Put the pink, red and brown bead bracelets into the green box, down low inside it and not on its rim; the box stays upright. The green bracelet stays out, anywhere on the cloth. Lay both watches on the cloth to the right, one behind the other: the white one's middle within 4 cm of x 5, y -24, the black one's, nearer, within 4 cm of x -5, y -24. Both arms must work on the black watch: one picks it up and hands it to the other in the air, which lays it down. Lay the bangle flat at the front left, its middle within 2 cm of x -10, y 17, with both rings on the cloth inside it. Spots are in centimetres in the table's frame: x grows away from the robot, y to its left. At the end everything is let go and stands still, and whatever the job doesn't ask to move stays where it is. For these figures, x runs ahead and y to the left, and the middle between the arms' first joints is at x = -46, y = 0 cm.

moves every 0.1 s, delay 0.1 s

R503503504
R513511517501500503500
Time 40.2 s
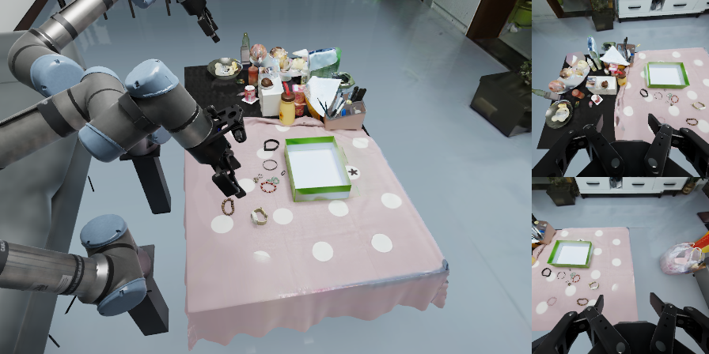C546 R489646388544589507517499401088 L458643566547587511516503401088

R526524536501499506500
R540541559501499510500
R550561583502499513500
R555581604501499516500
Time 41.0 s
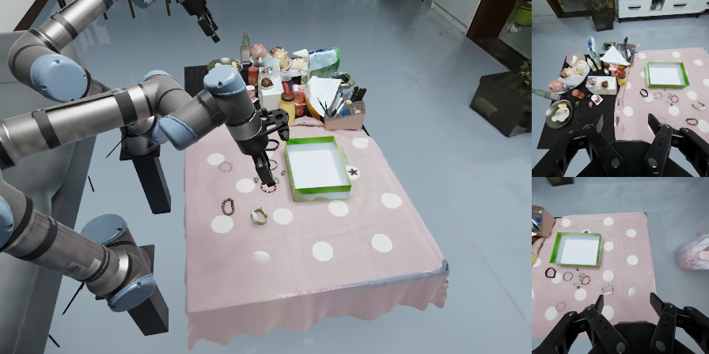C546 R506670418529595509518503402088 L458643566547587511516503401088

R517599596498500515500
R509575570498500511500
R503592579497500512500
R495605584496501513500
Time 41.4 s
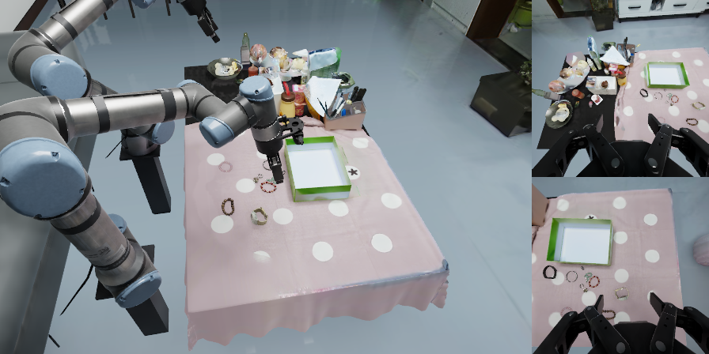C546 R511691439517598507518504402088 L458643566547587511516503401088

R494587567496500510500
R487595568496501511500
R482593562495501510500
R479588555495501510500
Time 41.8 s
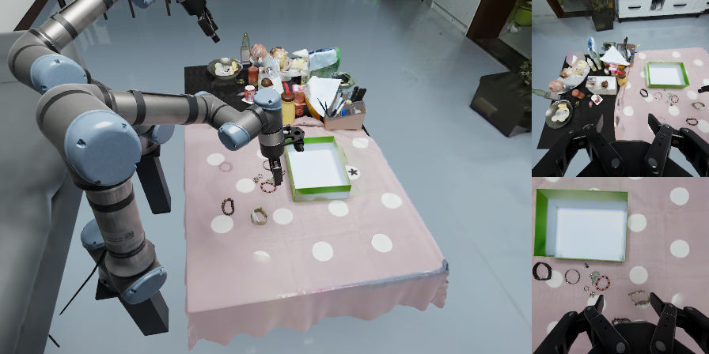C546 R509714457508600504518503402088 L458643566547587511516503401088

R481572543496501508500
R486550529497500505500
R492530517498500503500
R496516509
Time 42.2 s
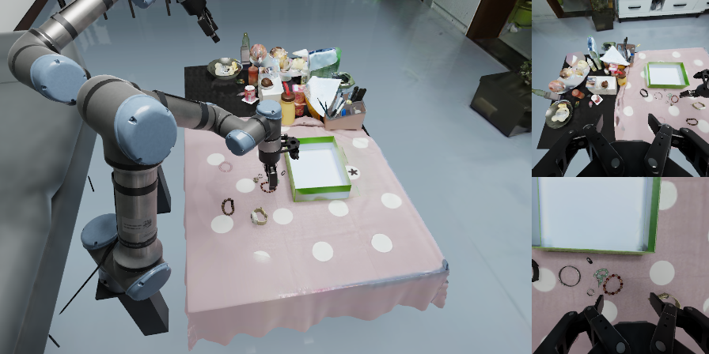C546 R505732468501600500517500401088 L458643566547587511516503401088

R498507505
R499503503
R500501502
hold
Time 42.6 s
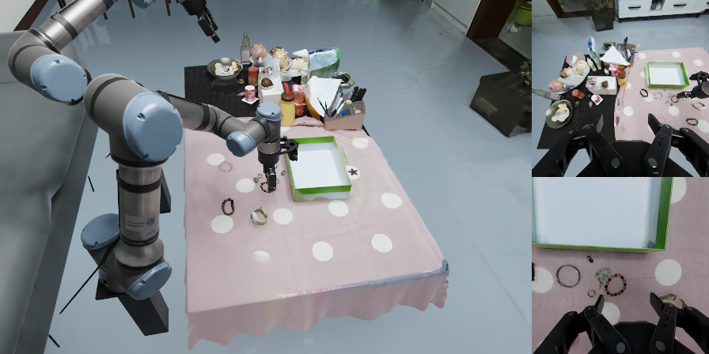C546 R504735469500600499517499401088 L458643566547587511516503401088

hold
hold
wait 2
R500501499500500500460
R500502499500500500460
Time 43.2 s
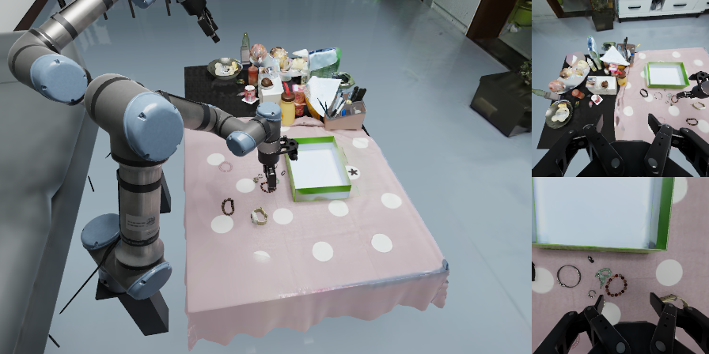C546 R504735470500600500517500401088 L458643566547587511516503401088

R501503499500500500460
R500504499
R500505499500500500460
R500505499500500500465
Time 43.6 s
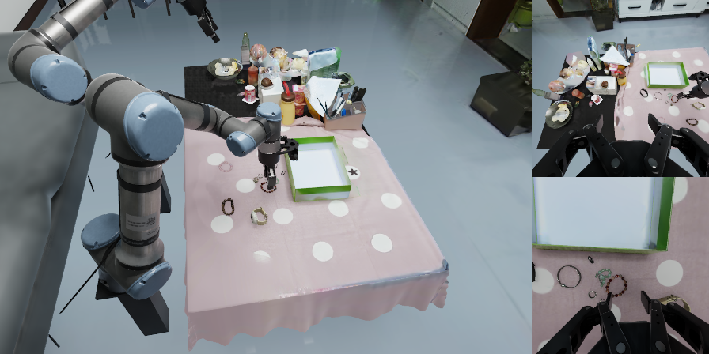C546 R504735470500600500517500401053 L458643566547587511516503401088

R500505499500500500476
R500505499500500500477
R500505499500500500490
R500505498
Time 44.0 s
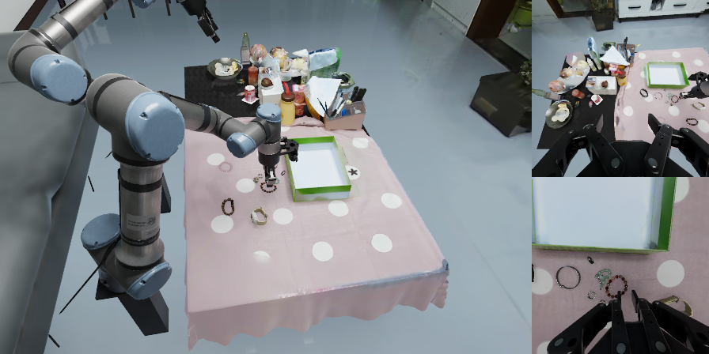C546 R505736470500600500517500401024 L458643566547587511516503401088

R500505498
R500505498
R501505499
R500505499
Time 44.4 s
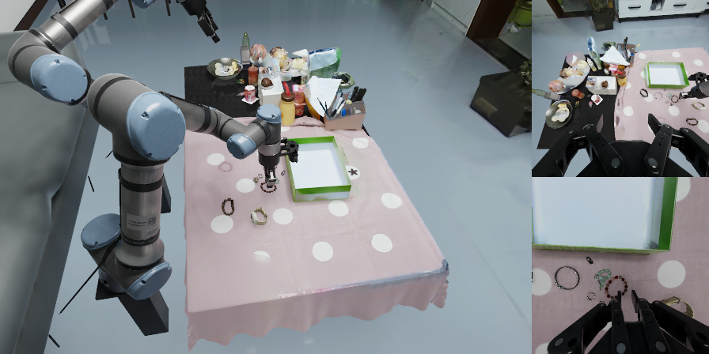C546 R505737470500600500517500401024 L458643566547587511516503401088

R500505499
R500505499
R500505498
R500505498500499501500
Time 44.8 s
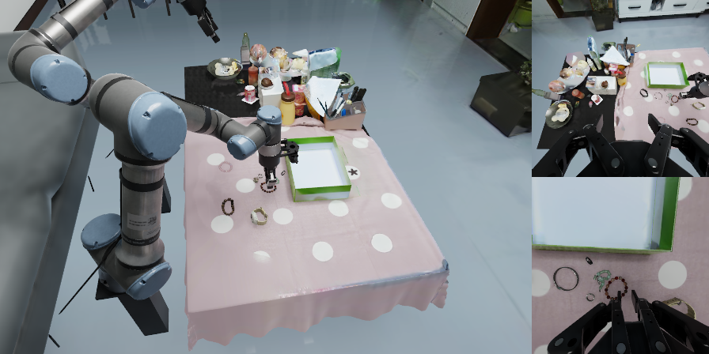C546 R505738470500600500517500401024 L458643566547587511516503401088

R500505498
R500505499
R500505499
R500505499
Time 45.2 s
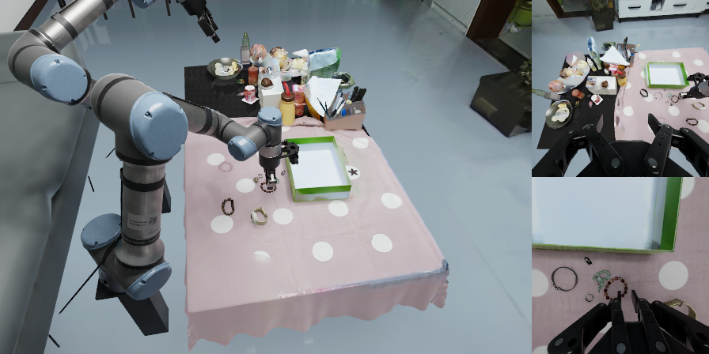C546 R505739469500600500518500402024 L458643566547587511516503401088

R501505499
R501505499
R500505499
R500505499
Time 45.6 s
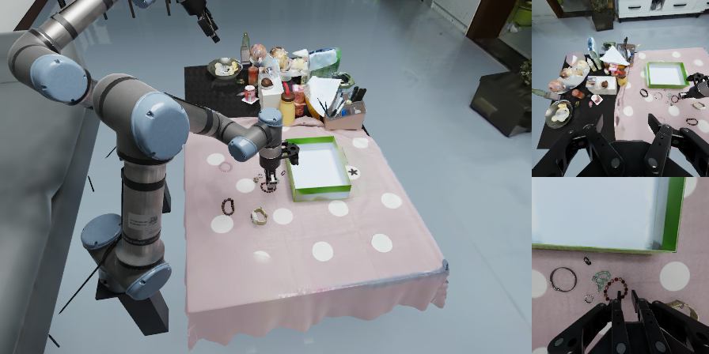C546 R505740469500600500518500402024 L458643566547587511516503401088

R500505499
R500505499
R500505499
R500505499
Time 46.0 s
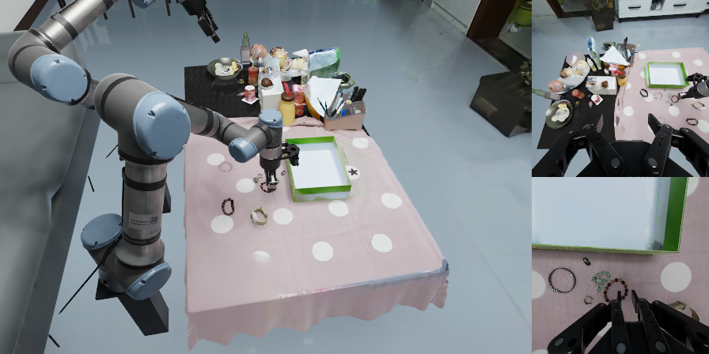C546 R505741470500600500518500402024 L458643566547587511516503401088

R500505498
R499505498
R499505498
R499505499500499500500
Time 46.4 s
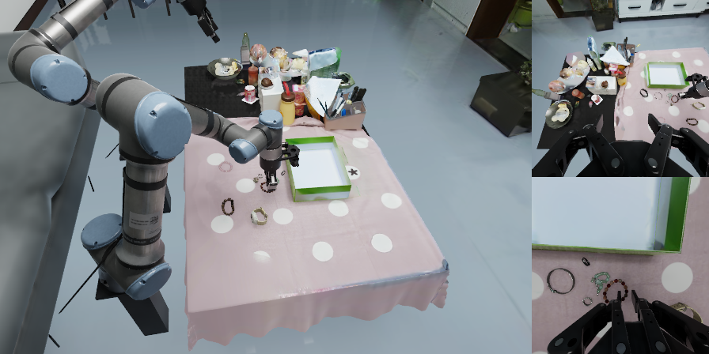C546 R505742469500600500518500402024 L458643566547587511516503401088

R500505499
R500505499
R500505499
R499505499
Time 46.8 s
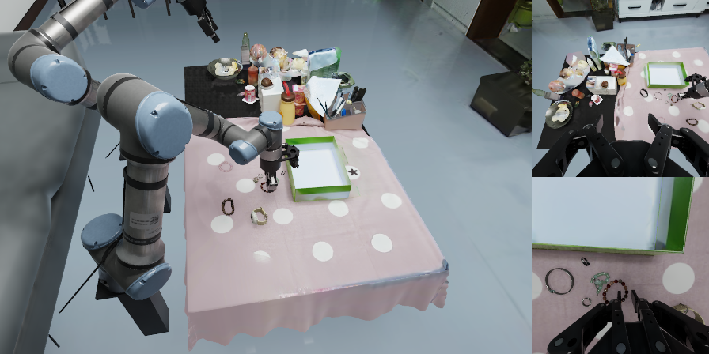C546 R505743469500600500518500402024 L458643566547587511516503401088

R499505499
R499505499
R499505499
R499505499
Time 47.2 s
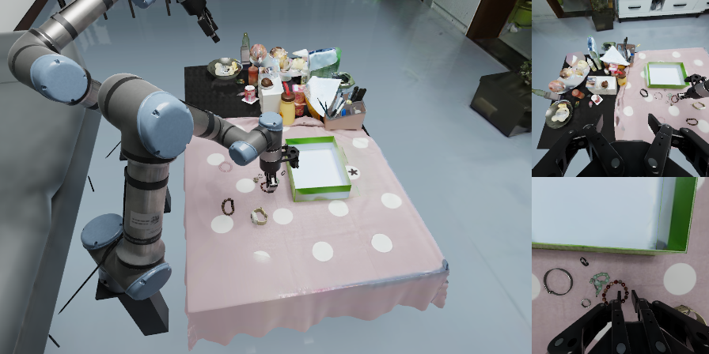C546 R505744469500600501518501402024 L458643566547587511516503401088

R499505499
R499505499
R499505499
R499505499
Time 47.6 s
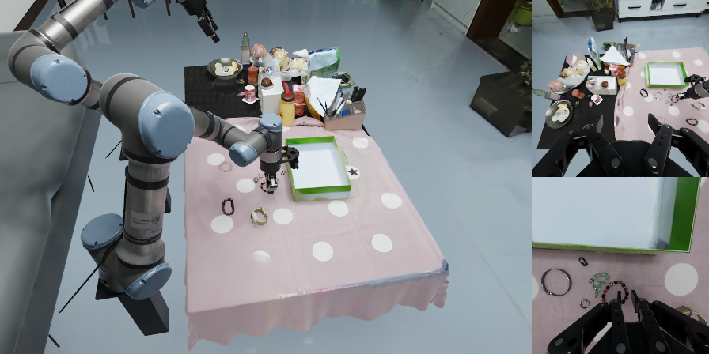C546 R505745469500600501518501402024 L458643566547587511516503401088

R499505499
R499505499
R499505499
R499505499
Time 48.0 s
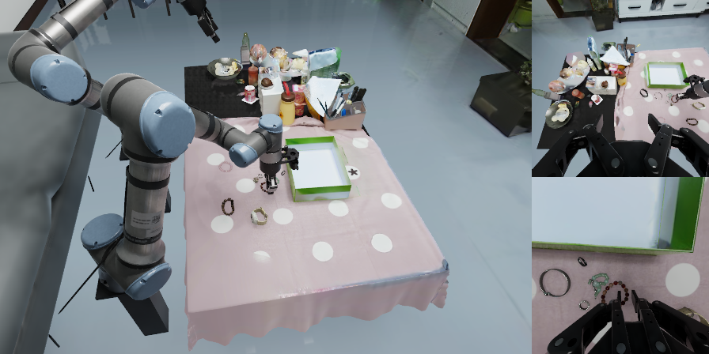C546 R505745469500600501518501402024 L458643566547587511516503401088

R500505499
R500505499
R500504499
R499504499
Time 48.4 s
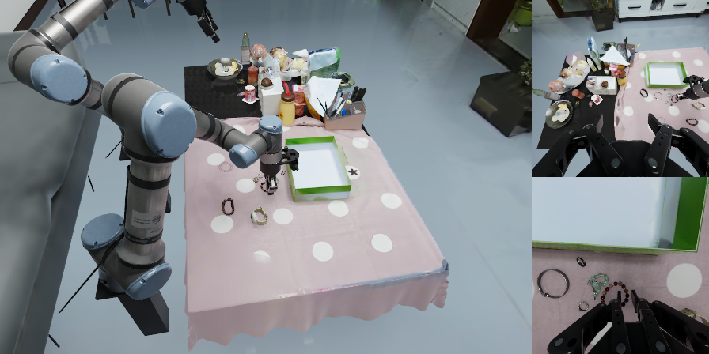C546 R505746469500600501518501402024 L458643566547587511516503401088

R499504499
R499505499
R500500500
hold
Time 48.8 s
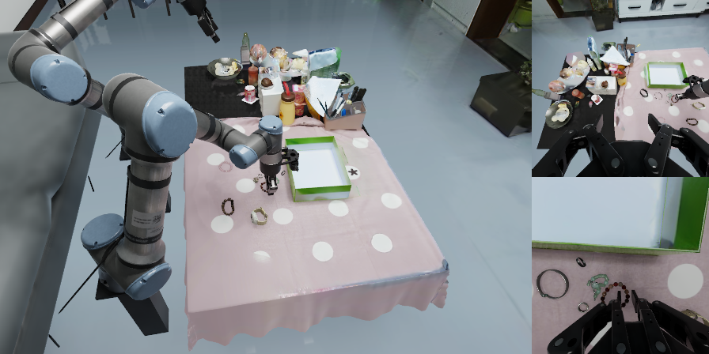C546 R506747470500600501519501402024 L458643566547587511516503401088

R500499500
R500498499
R500498499
hold
R500499499500500500476
R500499500500500500476
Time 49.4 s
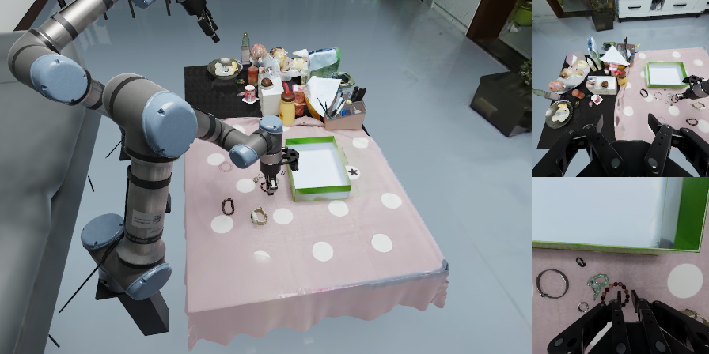C546 R505747469500600500519500402024 L458643566547587511516503401088

R500499500500500500476
hold
R500499500500500500490
R500499500500500500491
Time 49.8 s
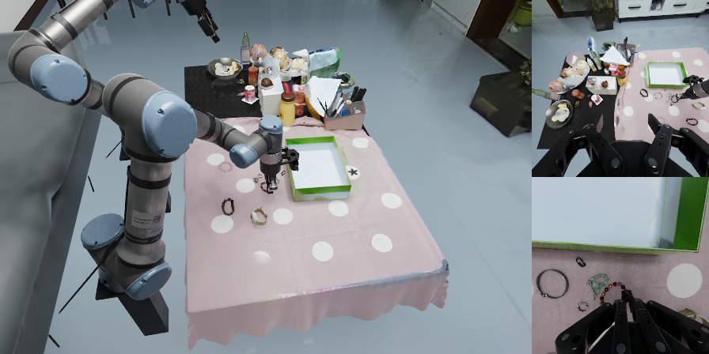C546 R505747469500600500519500402009 L458643566547587511516503401088

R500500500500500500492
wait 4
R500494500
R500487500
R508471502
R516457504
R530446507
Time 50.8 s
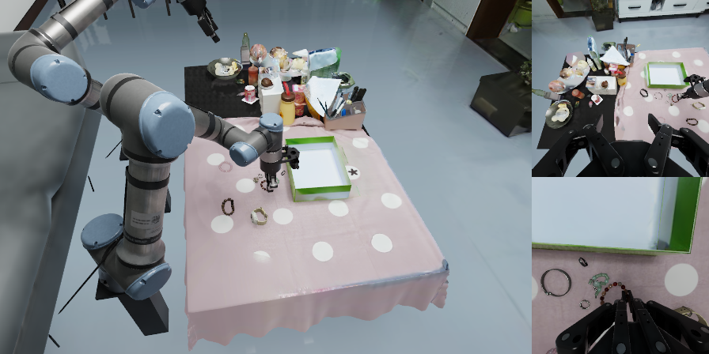C546 R506743470500600500519500402006 L458643566547587511516503401088

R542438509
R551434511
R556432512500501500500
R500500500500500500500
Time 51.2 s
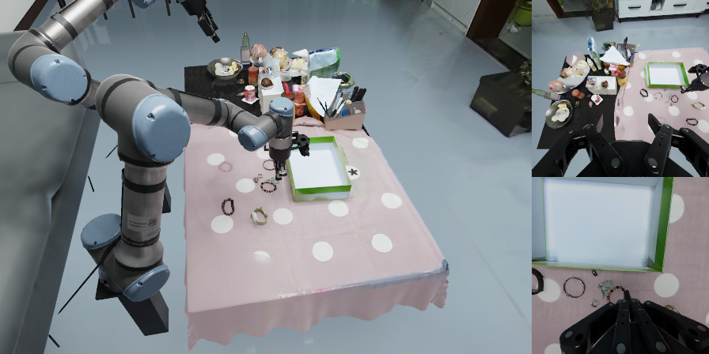C546 R515729472500600500518500402000 L458643566547587511516503401088

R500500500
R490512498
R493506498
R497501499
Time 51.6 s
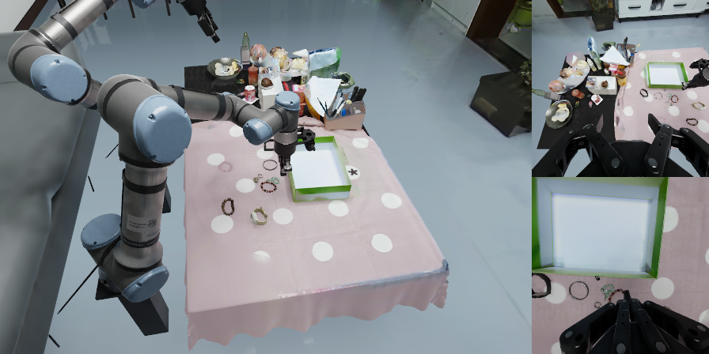C546 R517727472500600500518500402000 L458643566547587511516503401088

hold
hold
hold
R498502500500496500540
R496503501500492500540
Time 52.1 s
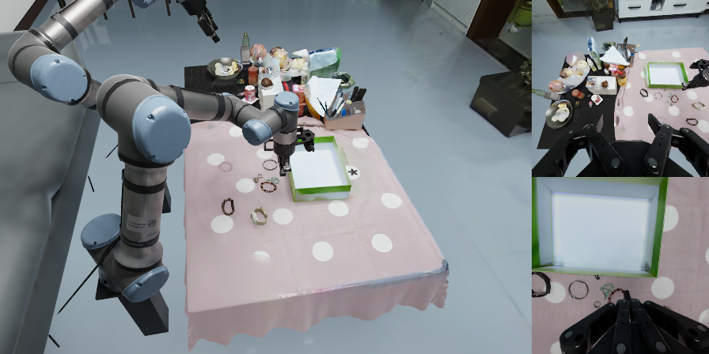C546 R517727472500600500519500402000 L458643566547587511516503401088

R494506501500484500540
R491509502500477500540
R490510502500472500540
R489512502500469500540
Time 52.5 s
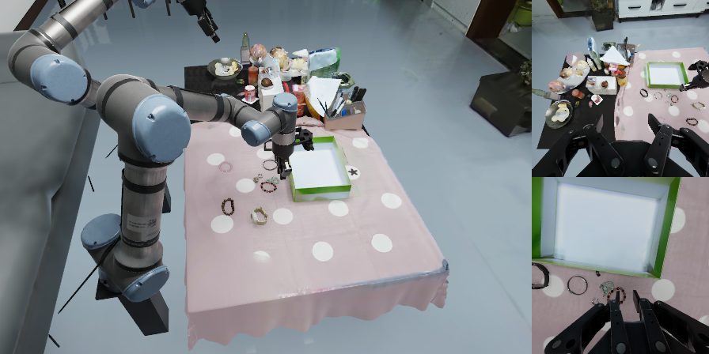C546 R516728472500600500530500404035 L458643566547587511516503401088

R488512502500468500538
R488512502500467500538
R487512502500467500525
R487512502500466499511
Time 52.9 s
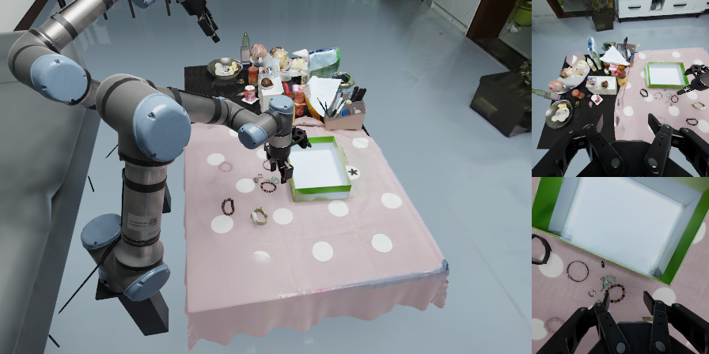C546 R513731473499600500553500415073 L458643566547587511516503401088

R490509501500474499500
R491509501500475499500
R492509501500476500500
R493508501500479500500
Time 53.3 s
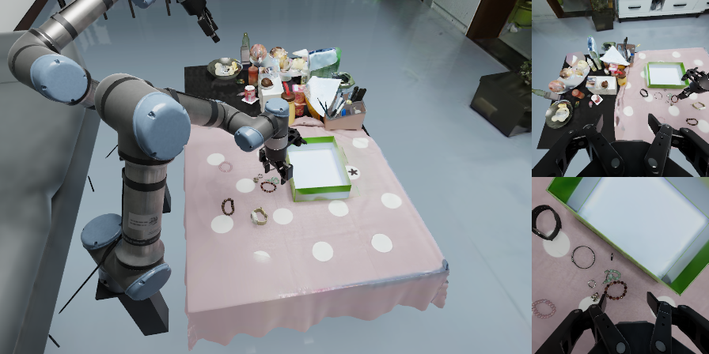C546 R510734473500600500572500431079 L458643566547587511516503401088

R493508501500479500500
R492508501500480500500
R492508501500480500500
R494507501500484500500
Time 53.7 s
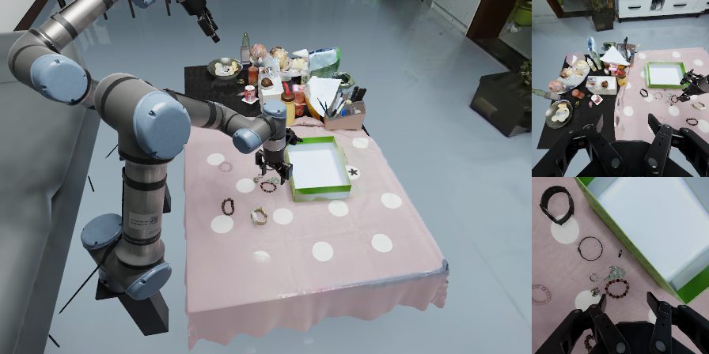C546 R508735474500600500583500445079 L458643566547587511516503401088

R494506501500484500500
R495506501500485500500
R495506501500486500500
R495506500500486500500
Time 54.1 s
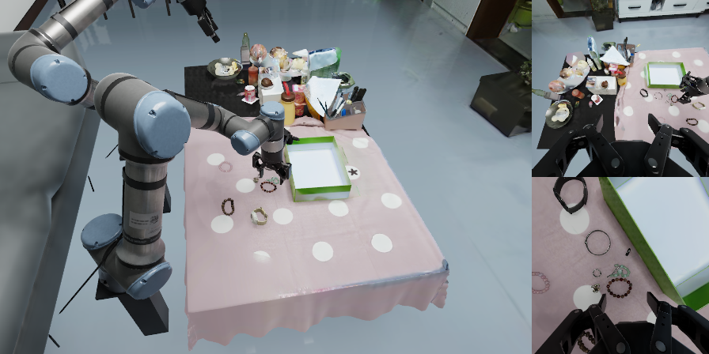C546 R507737474500600500590500457079 L458643566547587511516503401088

R495506500500487500500
R495506500499488500500
R496505500499489500500
R496505501499490500500
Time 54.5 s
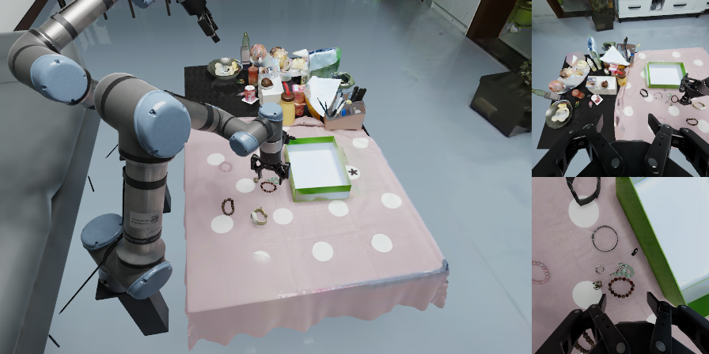C546 R506738474500600501594500467079 L458643566547587511516503401088

R497505500500491500500
R497505500500492500500
R497505500500492500500
R497505500500492500500
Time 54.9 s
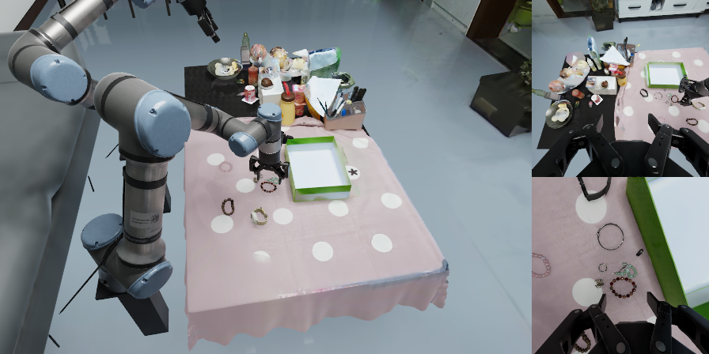C546 R505739474500600500597500474079 L458643566547587511516503401088

R497504500500492500500
R497504500500494500500
R497504500500494500500
R497504500499494500500
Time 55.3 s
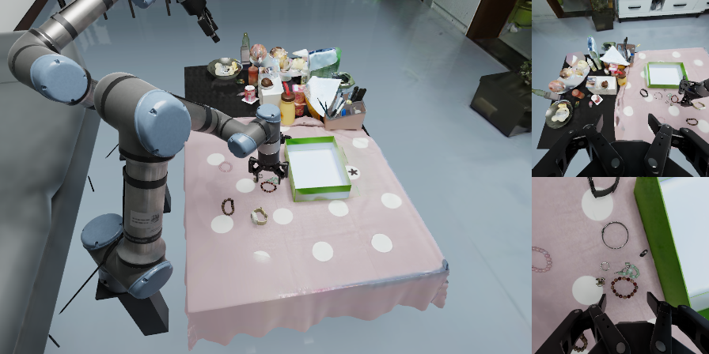C546 R504739474500600501598500480079 L458643566547587511516503401088

R497504500499493500500
R497504501499492500500
R498504500500493500500
R499503500500495501500
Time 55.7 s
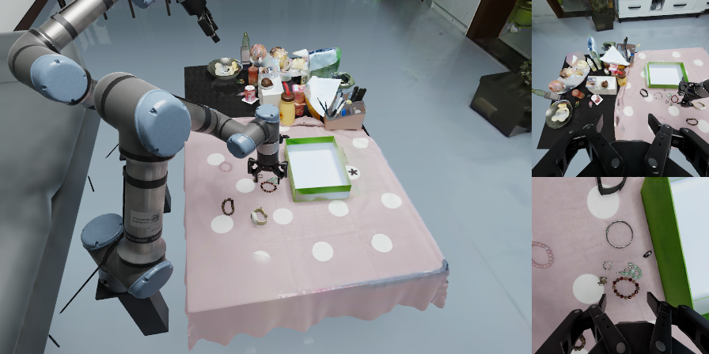C546 R503740474501600500599499486079 L458643566547587511516503401088

R499503500
R499502500
hold
hold
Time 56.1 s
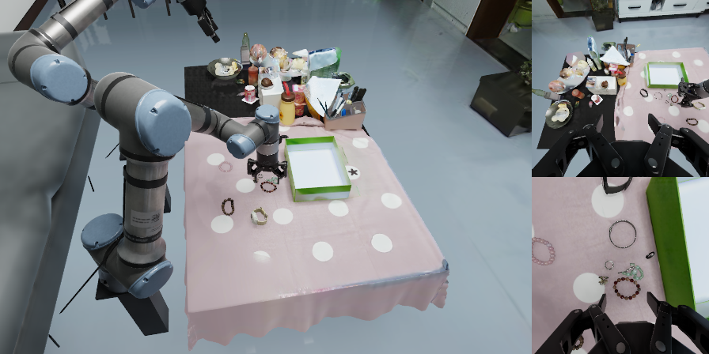C546 R503740474500600500599500489079 L458643566547587511516503401088

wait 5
R502504500500498499500
R503508500499496500500
R504512501499494500500
R504515500499493500500
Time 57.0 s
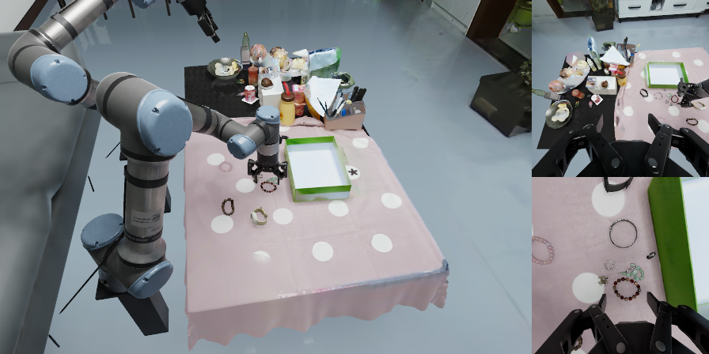C546 R503741474500600500600500491079 L458643566547587511516503401088

R504516501500494500500
R503517501500496500500
R502515500
R501513500
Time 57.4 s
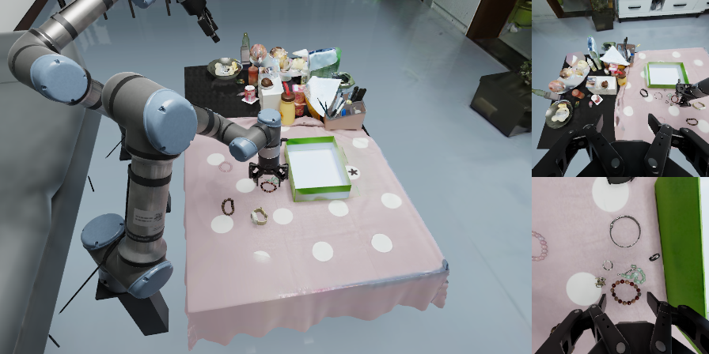C546 R504745475500600500600500496079 L458643566547587511516503401088

R500511499
R499508499
R499506499500500500472
R499504499500500500472
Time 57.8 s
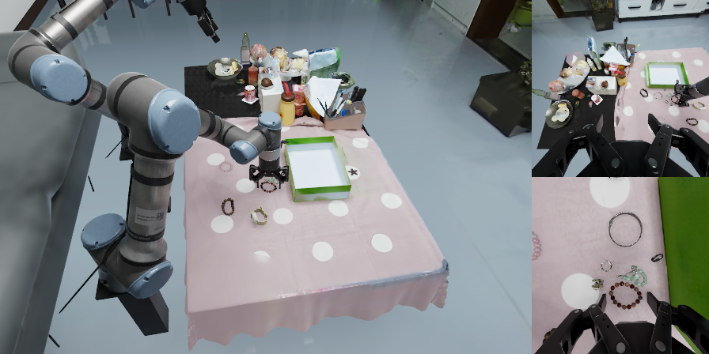C546 R504748475500600500600500496079 L458643566547587511516503401088

R499502500500500500472
hold
R499501500500500500486
R499501499500500500488
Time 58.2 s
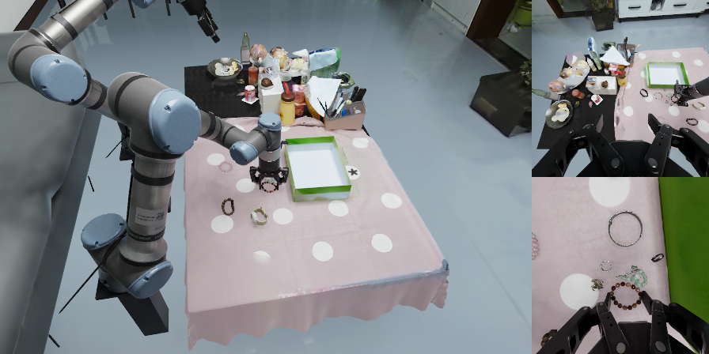C546 R505748475500600500600500496063 L458643566547587511516503401088

R499501499500500500488
R499501499500500500488
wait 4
R499494499
R499487499
R499472499
R499458500
R508449501
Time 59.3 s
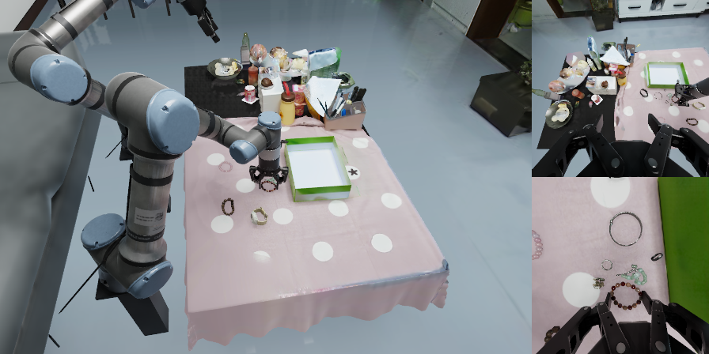C546 R504746474500600499600500496062 L458643566547587511516503401088

R516444501
R533442500
R546442499
R557443498
